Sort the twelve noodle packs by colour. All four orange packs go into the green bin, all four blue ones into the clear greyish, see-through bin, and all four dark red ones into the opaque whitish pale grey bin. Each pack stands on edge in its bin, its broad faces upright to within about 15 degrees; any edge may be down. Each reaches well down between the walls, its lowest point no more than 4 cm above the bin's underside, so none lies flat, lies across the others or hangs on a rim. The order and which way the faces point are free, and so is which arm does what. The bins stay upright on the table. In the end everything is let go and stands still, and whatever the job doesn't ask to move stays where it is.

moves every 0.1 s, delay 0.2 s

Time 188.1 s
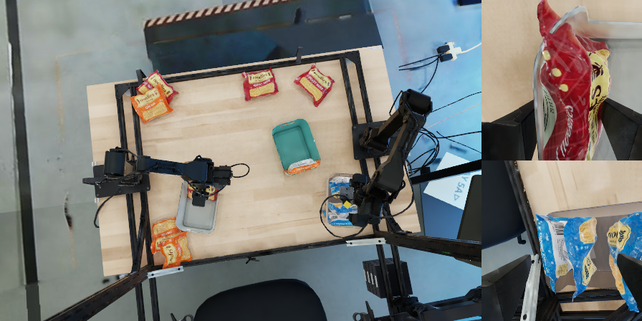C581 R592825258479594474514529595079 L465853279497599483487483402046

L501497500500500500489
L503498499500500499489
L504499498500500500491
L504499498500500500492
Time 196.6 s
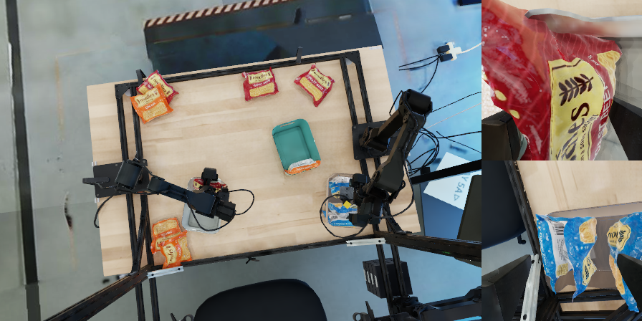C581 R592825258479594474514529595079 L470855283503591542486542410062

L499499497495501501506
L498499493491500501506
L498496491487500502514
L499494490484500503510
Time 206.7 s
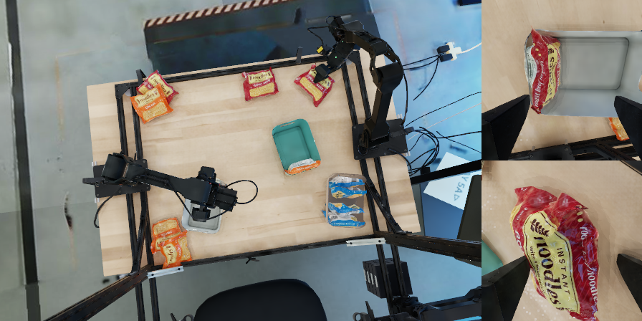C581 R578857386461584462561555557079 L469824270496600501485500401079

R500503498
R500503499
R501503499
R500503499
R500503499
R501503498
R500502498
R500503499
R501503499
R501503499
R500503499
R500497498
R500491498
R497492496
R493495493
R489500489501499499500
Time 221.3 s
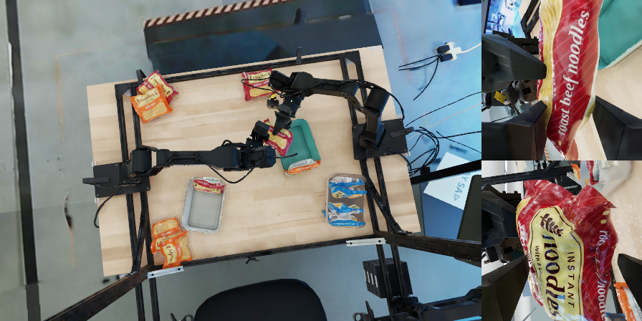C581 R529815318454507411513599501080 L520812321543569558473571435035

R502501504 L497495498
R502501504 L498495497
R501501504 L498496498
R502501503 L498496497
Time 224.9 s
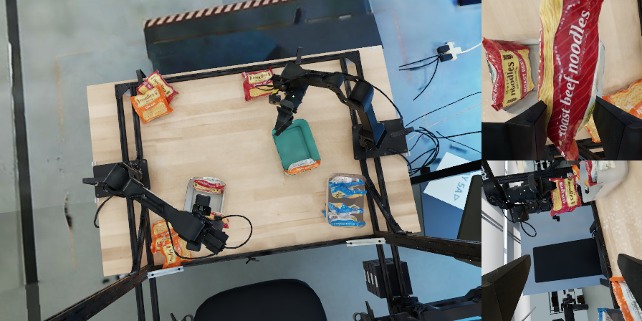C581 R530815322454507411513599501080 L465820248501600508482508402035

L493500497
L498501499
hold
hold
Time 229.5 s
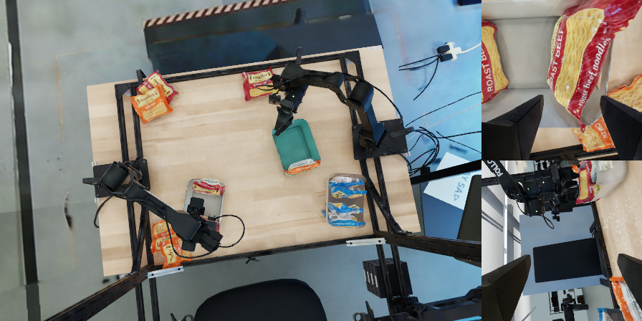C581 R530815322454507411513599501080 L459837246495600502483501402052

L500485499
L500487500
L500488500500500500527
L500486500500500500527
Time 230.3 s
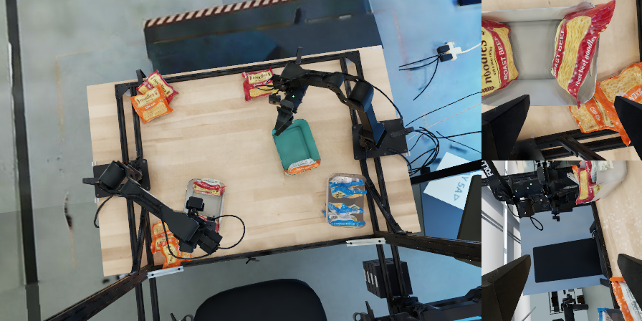C581 R530815322454507411513599501080 L459826246495600502483501402079

L500494500
hold
hold
hold
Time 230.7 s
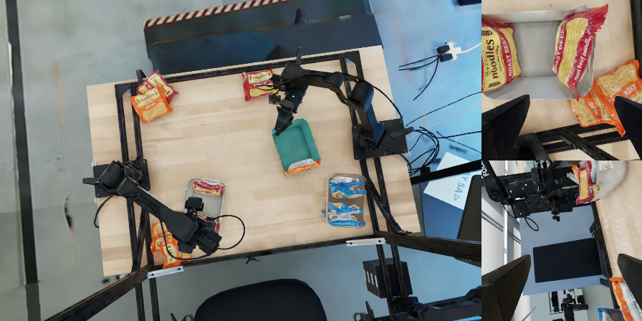C581 R530815322454507411513599501080 L459822246495600502482501402079

L503505499499500500500
L506509498
L507510497498499500500
L506509497
L505508498
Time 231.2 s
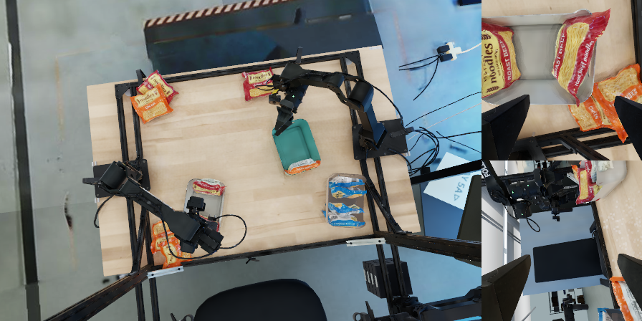C581 R530815322454507411513599501080 L460824246495600501483500401079

L505508498499499500500
L504506499
L504505499
L503505499499500500500
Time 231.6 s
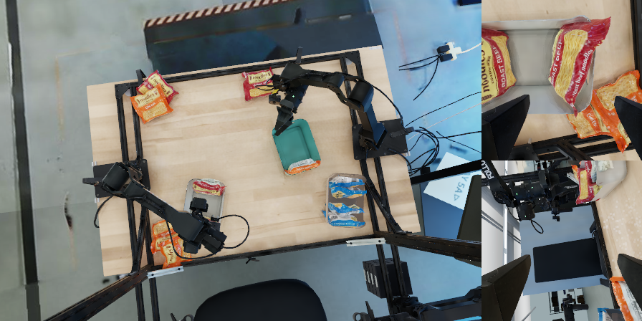C581 R530815322454507411513599501080 L462827245495600500484499401079

L503505499
L503505499
L503505499
L503505499499500500500
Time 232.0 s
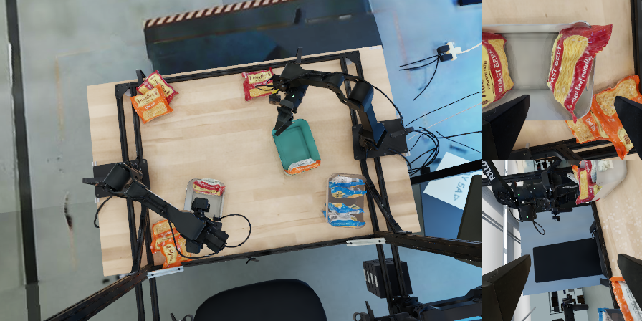C581 R530815322454507411513599501080 L464829245496600498485498401079

L502505499
L503504499
L503504499499500500500
L503504499
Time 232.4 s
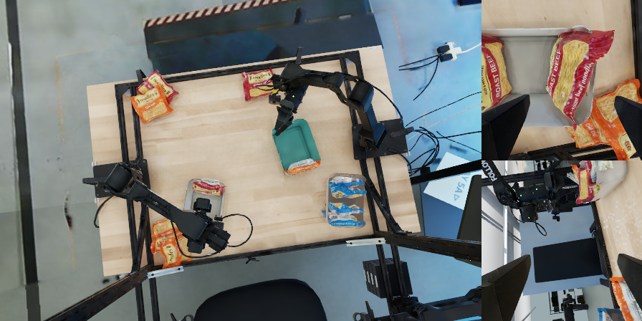C581 R530815322454507411513599501080 L465831244496600498485497401079

L503504499
L502504499
L503505499499499500500
L502503499
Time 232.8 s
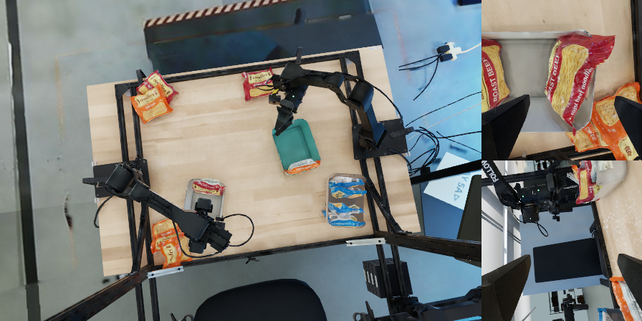C581 R530815322454507411513599501080 L466833244496600497485496401079

L501502500
hold
hold
hold
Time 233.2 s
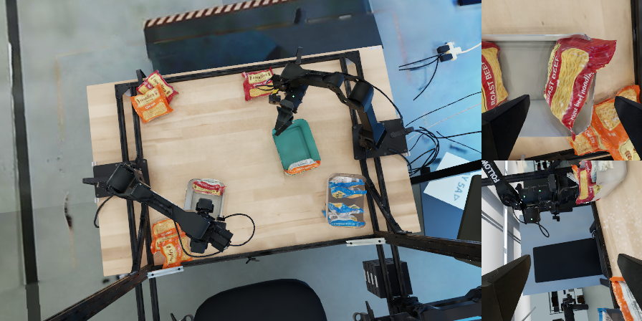C581 R530815322454507411513599501080 L467834244496600496486496401079

L498506499
L497512500
L496515500
L496514501
L496514500
L497514500499500500500
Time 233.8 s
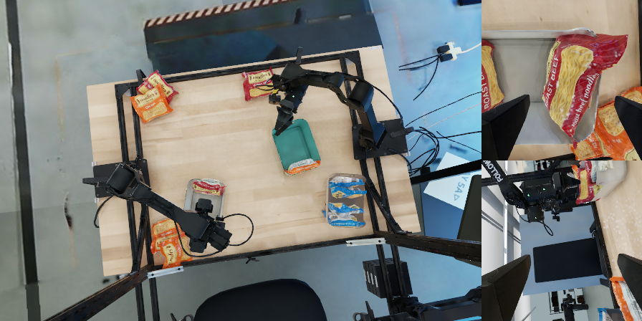C581 R530815322454507411513599501080 L465838244496600496486496401079

L497514500
L497514501
L497514500499500501500
L498514500498500501500
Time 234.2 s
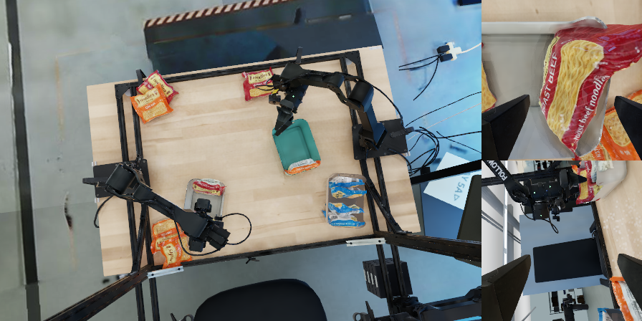C581 R530815322454507411513599501080 L464844244496600495486495401079

L499513500
L499510499498500500500
L499509499
L500509499498500500500
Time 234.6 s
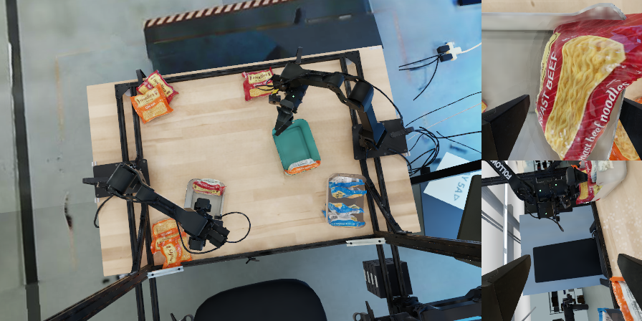C581 R530815322454507411513599501080 L463849244495600493486493401079

L500509499498500500500
L500509500498500501500
L500507499
L500506499498500500500
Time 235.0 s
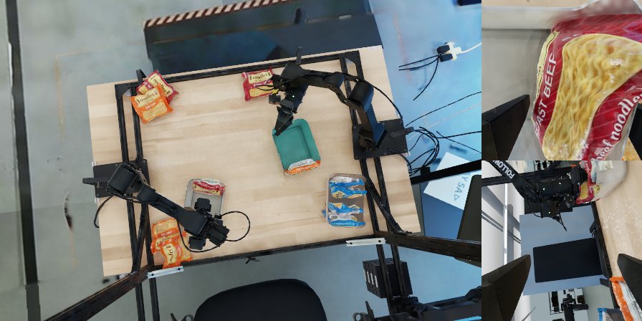C581 R530815322454507411513599501080 L463852244495599491486490401079

L500506499497500500500
L500505499497500500500
L500504499497501500500
L500505499
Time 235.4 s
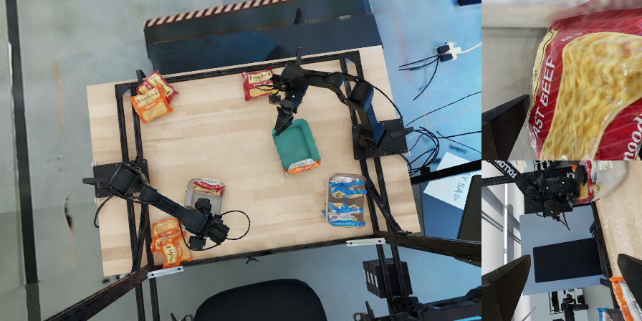C581 R530815322454507411513599501080 L463855243495599488487487402079

L500504498498500500500
L500503497495500501500
L499501496492500502500
L499500495492500501500
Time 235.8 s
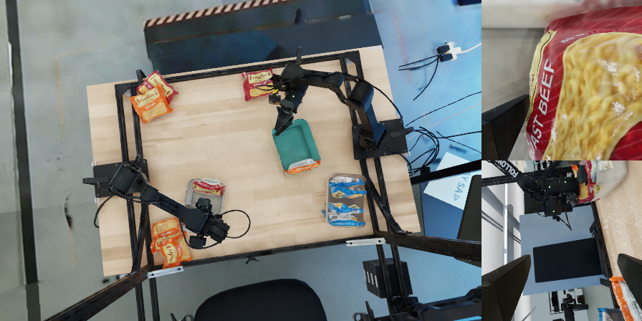C581 R530815322454507411513599501080 L463857243494599484486484402079

L498500496492500501494
L499499494491500501494
L499499496493500501495
L499499496494500501495
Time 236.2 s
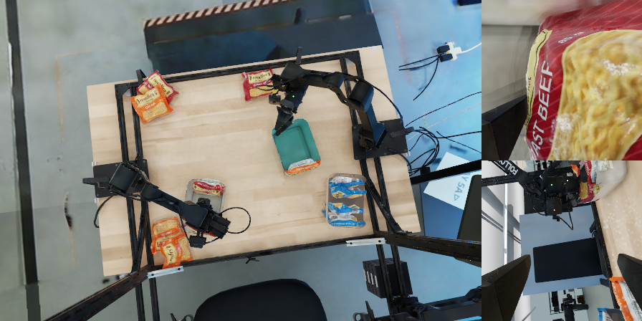C581 R530815322454507411513599501080 L462857241492596473487473405076

L500498496493500501500
L500498497495500501500
L499498498
hold
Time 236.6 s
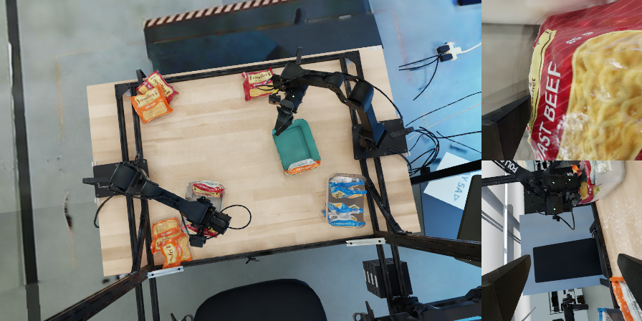C581 R530815322454507411513599501080 L462857240491593465489464407072

hold
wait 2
L500500501499500500493
L501501502499500500493
L500502502499501500489
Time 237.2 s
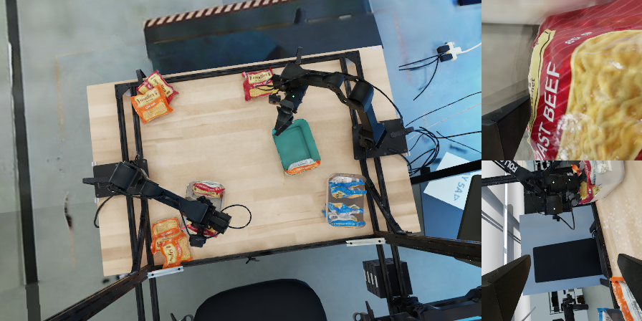C581 R530815322454507411513599501080 L462856240491593464488463408071

L501502502499500500490
L500501502499500501491
hold
hold
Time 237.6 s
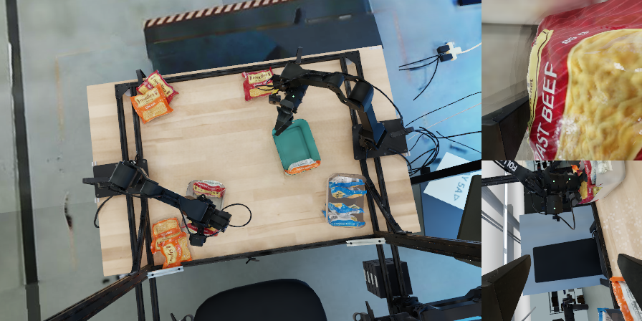C581 R530815322454507411513599501080 L462856240491592463488462408070

hold
hold
L500500501503500499514
L500498502506500499500
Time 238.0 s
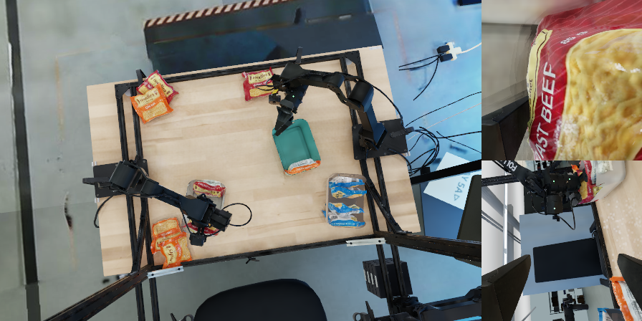C581 R530815322454507411513599501080 L462856240491592462488461409070

L501496502508500499508
L501495503509500499500
L501490504512500497500
L501488506516500497500
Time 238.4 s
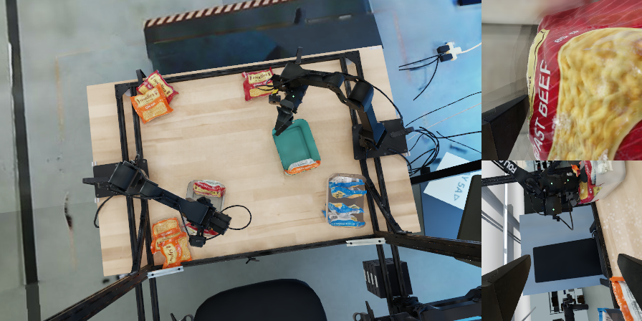C581 R530815322454507411513599501080 L462856241492595470487469406079

L501488506513500498500
L502487504508500498500
L501486502505500499500
L501485501504500499500
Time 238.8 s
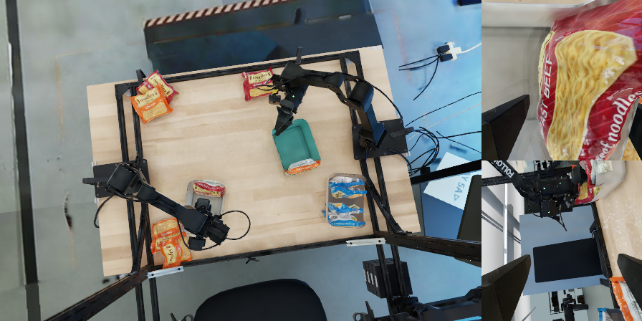C581 R530815322454507411513599501080 L463851243494599487486486402079

L501484502504500499500
L501485502504500499500
L500485501503500499500
L500485501503500500500
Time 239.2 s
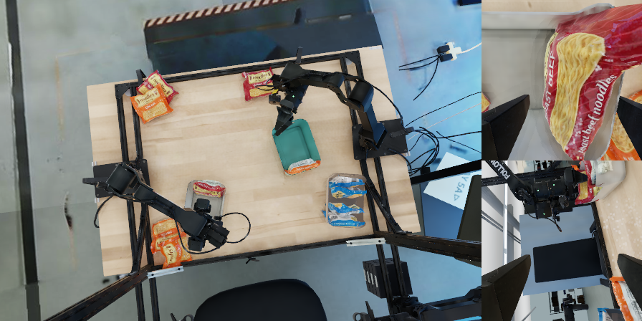C581 R530815322454507411513599501080 L463846244495600493485492401079

L500484501
L500484501502500499500
L500485501503500499500
L501485503
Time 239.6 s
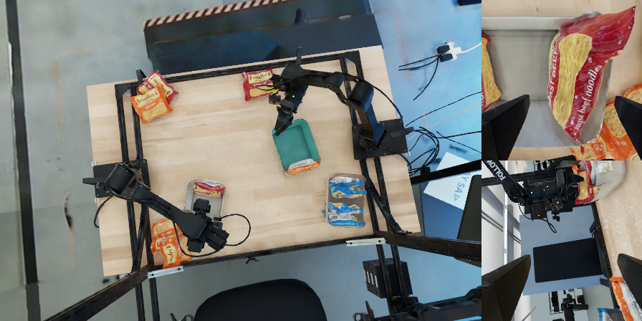C581 R530815322454507411513599501080 L463840244495600496485496401079

L502486506502500499500
L503487508
L503486509502500499500
L502491511
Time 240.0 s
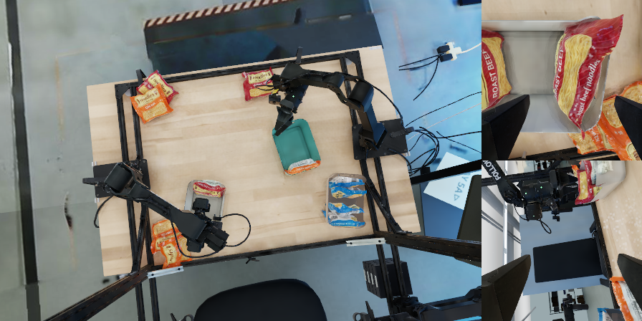C581 R530815322454507411513599501080 L464835245496600499486499401079

L502496514
L503499515501500500500
L504499514
L503499515
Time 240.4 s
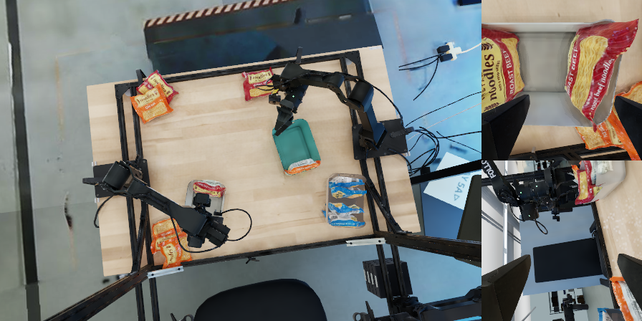C581 R530815322454507411513599501080 L465832250496600501486500401079

L503499515501500499500
L503499512
L503499512
L503499513
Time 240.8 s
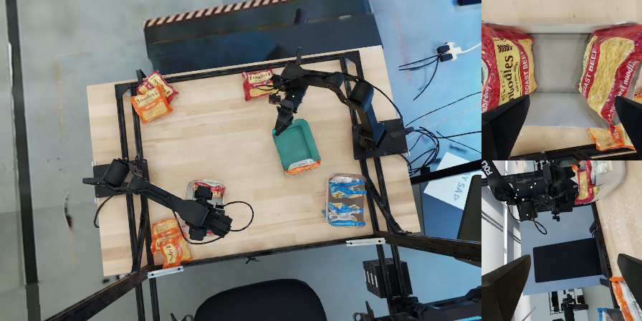C581 R530815322454507411513599501080 L466832256496600502486501401079

L503500515501500500500
L503500514
L504499514
L503499513
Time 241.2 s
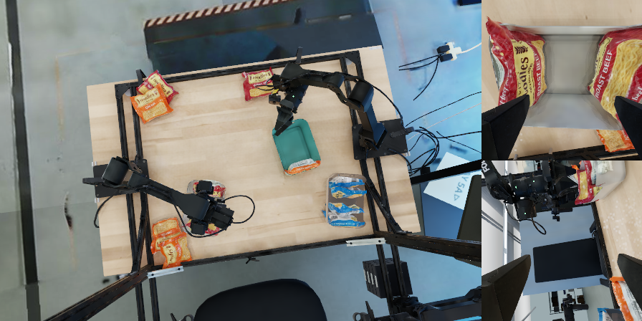C581 R530815322454507411513599501080 L467832261496600502486502401079

L502499512501501499500
L501499508
L501500507
L502499508
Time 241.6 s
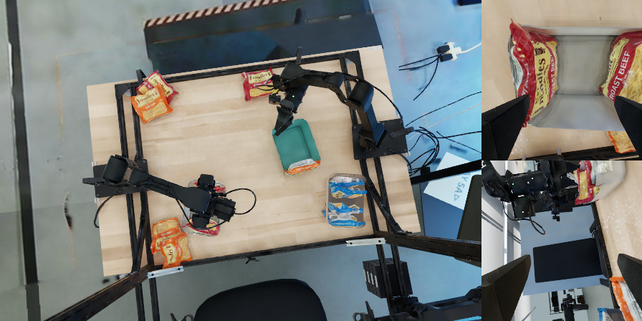C581 R530815322454507411513599501080 L468832266496600503485503401079

L502499509
L502499508
L502499507501500500500
L502499506
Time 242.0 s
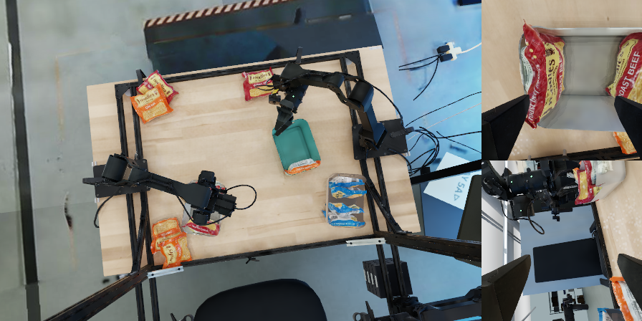C581 R530815322454507411513599501080 L469832269497600503485503401079

L502499506
L501500506
L501499505
L501500505
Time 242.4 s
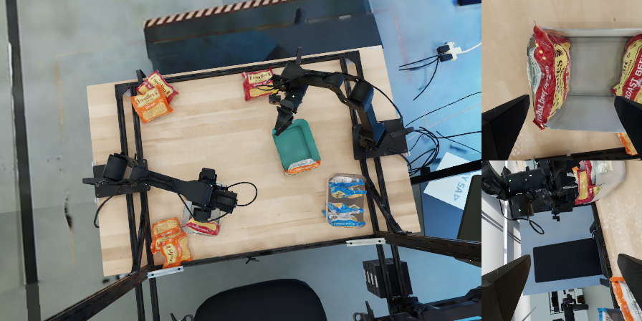C581 R530815322454507411513599501080 L469832271497600504485503401079

L502499504
L501499505
L501499505
L501500505
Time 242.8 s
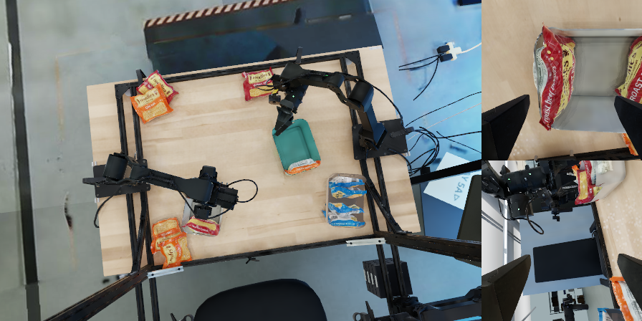C581 R530815322454507411513599501080 L470832273496600504485503401079

L501499504
L501499505
L501499505
L501499503
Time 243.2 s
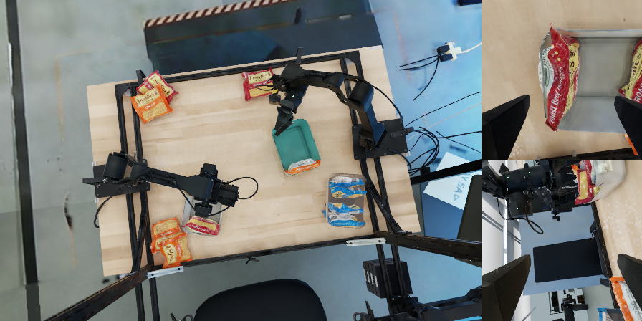C581 R530815322454507411513599501080 L470832275496600504485503401079

hold
hold
hold
L500505500501500499500
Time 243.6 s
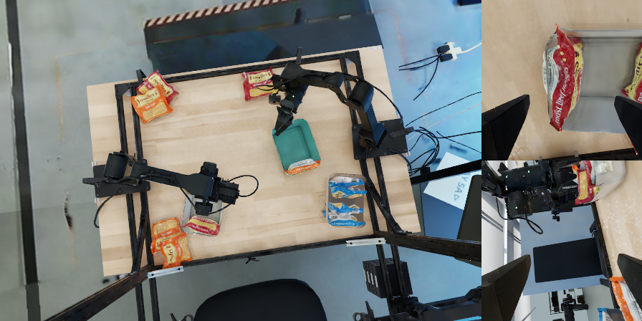C581 R530815322454507411513599501080 L470832276496600504485503401079

L500512500
L499515500
L500515500
L500511500
L500511501501500500500
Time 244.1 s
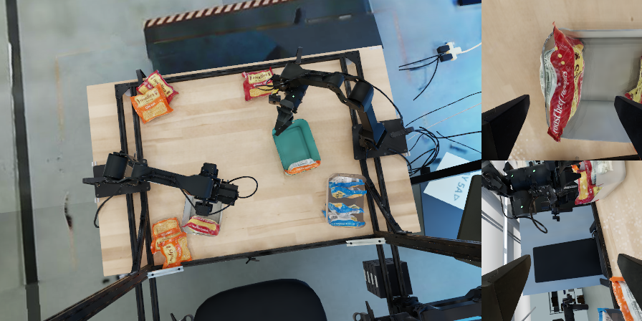C581 R530815322454507411513599501080 L470836276497600505485504401079

L500513500
L500515500
L500515500
L500512501501500500500
